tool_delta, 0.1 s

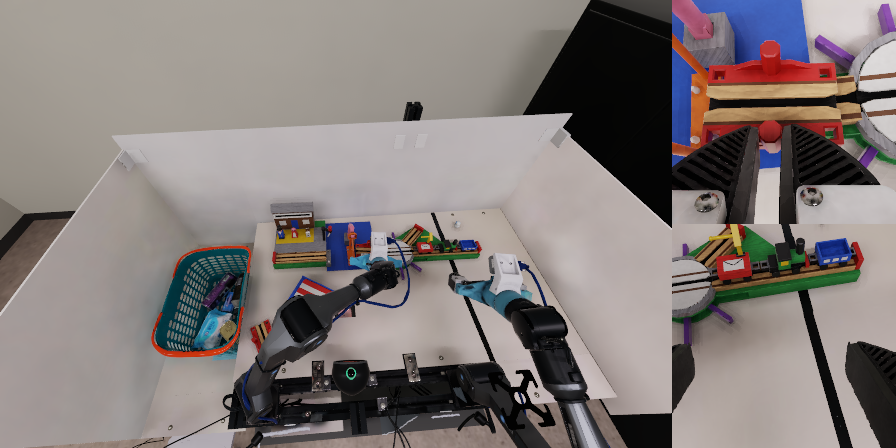R 372 639 309, 7 70 71, 99 0 -10, 89. L 114 779 465, -1 74 68, 100 6 -5, 11. Camera 866, -1 79 62, 100 1 0

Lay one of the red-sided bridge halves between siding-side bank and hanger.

R500500500500500500501 L503495507502501499489
